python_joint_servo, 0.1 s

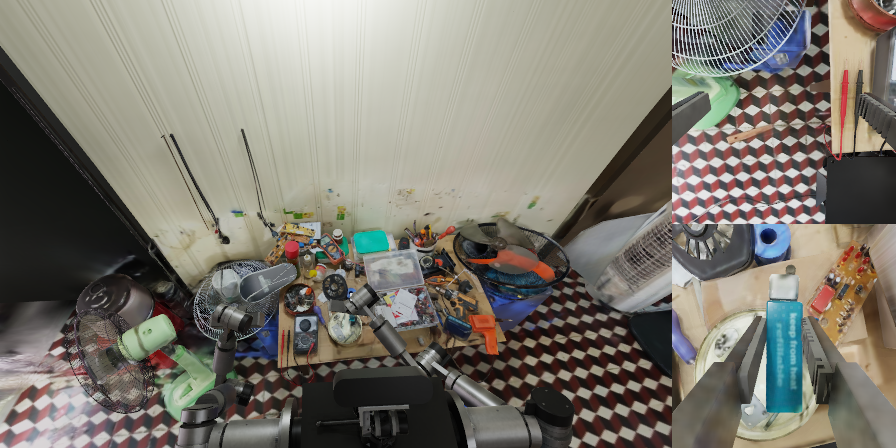R joints 145 -121 -115 -52 -14 97 46, 464 -2 135, 41 -8 -91, -19 -98 0, 21. L joints -109 -84 108 -133 -8 134 -23, 392 399 193, 28 1 -96, -1 -100 -2, 92. Camera -68 65 1294, 65 -1 -76, -4 -100 -2
right.servo_j([2.535, -2.116, -1.999, -0.915, -0.253, 1.686, 0.810])
right.gripper.move(0.021)
left.servo_j([-1.903, -1.468, 1.880, -2.317, -0.142, 2.334, -0.393])
left.gripper.move(0.092)

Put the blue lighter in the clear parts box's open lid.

right.servo_j([2.590, -2.090, -1.955, -1.028, -0.239, 1.817, 0.741])
right.gripper.move(0.000)
left.servo_j([-1.896, -1.467, 1.880, -2.322, -0.139, 2.333, -0.393])
